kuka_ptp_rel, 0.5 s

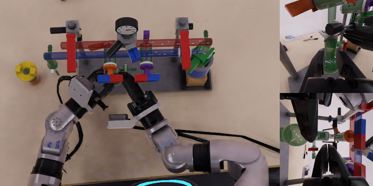R joints -61 -27 81 -8 -28 58 -23, 359 46 135, 87 47 13, -15 1 99, 3. L joints -34 34 -19 18 -37 -7 -31, 380 74 99, 69 -73 0, -73 -69 0, 24. Camera 82 29 927, 28 -2 -96, -6 -100 0

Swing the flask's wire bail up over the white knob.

R: PTP_REL {A1 1.29, A2 -2.07, A3 2.11, A4 -6.99, A5 -2.39, A6 5.28, A7 1.02}
R: GRIP(2.2)
L: GRIP(0.0)
